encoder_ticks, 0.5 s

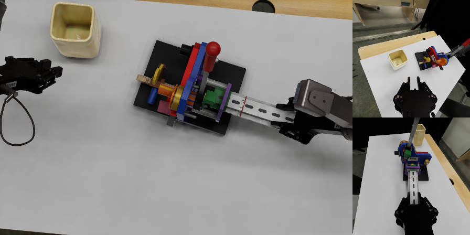R joints 70 64 -114 -91 45 -5 30, 376 -178 97, 16 68 -72, 98 -22 1, 26. L joints 5 71 18 -111 -75 36 -9, 402 240 172, 46 -55 -70, -46 -82 34, 22. Camera 149 -7 1087, 20 2 -98, 10 -99 0
2841,2774,755,1015,2566,1988,2387,26,2106,2852,2254,780,1195,2462,1946,22

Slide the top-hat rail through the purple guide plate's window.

2840,2753,759,1008,2573,2007,2369,0,2106,2852,2254,780,1195,2462,1946,23
